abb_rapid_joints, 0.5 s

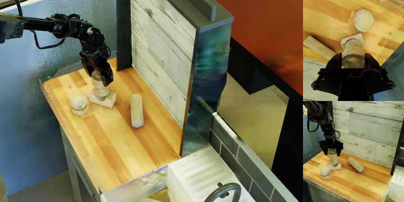R joints 28 27 7 -2 42 7, 350 183 89, 20 7 -98, -38 93 -1, 48. Camera 74 -632 869, 32 62 -71, 89 -45 0
MoveAbsJ [28.3,26.7,7.4,-1.5,42.4,7.1], vmax, fine, tool0;
g_MoveTo 47.7;

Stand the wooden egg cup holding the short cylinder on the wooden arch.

MoveAbsJ [28.1,27.8,7.7,-1.8,41.4,7.4], vmax, fine, tool0;
g_MoveTo 40.3;
